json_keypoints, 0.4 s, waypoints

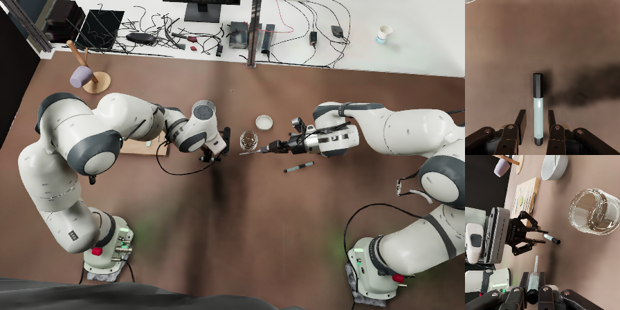R 361 -75 166, -2 89 -45, 23 -44 -87, 14. L 373 164 38, 0 0 -100, -100 -2 0, 29. Camera -146 23 1168, 43 3 -90, 8 -100 1
{"right": {"points": [363.4, -182.1, 220.2, 357.5, -67.8, 180.5, 365.4, -82.6, 151.1]}, "left": {"points": [373.3, 164.6, 157.8, 348.3, 164.0, 37.9, 397.3, 165.0, 37.7]}}

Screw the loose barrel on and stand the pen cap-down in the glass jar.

{"right": {"points": [363.5, -182.1, 220.2, 359.1, -70.8, 174.6, 363.7, -79.5, 157.2]}, "left": {"points": [372.2, 168.6, 157.0, 347.4, 168.4, 37.1, 395.7, 169.3, 36.9]}}
